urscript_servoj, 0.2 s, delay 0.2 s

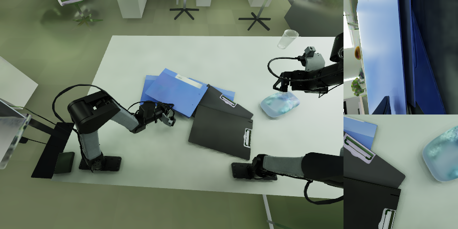R joints -14 78 98 -84 -6 -11, 276 -424 303, 45 0 -89, -2 -100 -1, 98. L joints -47 115 37 59 0 90, 321 35 50, 64 -69 -34, -24 24 -94, 14. Camera -85 -1 727, 46 4 -89, 5 -100 -2
servoj([-0.2390, 1.3636, 1.7164, -1.4714, -0.1080, -0.1917]) # right
rq_move(0) # right
servoj([-0.8122, 2.0064, 0.6410, 1.0214, 0.0048, 1.5639]) # left
rq_move(219) # left

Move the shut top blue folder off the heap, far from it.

servoj([-0.8099, 1.8051, 0.6209, 0.9215, -0.0061, 1.5724]) # left
rq_move(255) # left
